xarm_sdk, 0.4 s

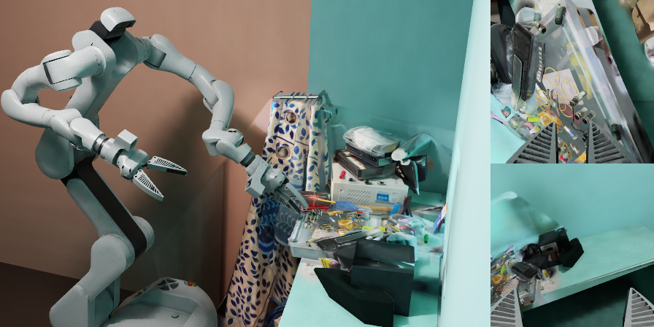R 344 -265 301, 92 1 -38, -10 -96 -28, 119. L 655 79 126, 73 16 -67, -67 35 -65, 35. Camera 1074 -1599 916, -33 88 -34, 94 35 0
right.set_servo_cartesian([343.9, -265.5, 300.5, -144.2, -61.7, -38.7])
right.set_gripper_position(841)
left.set_servo_cartesian([654.9, 78.7, 126.0, -135.8, 21.3, -98.3])
left.set_gripper_position(247)

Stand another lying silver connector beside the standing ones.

left.set_servo_cartesian([643.4, 84.0, 112.8, -135.0, -15.2, -62.0])
left.set_gripper_position(256)
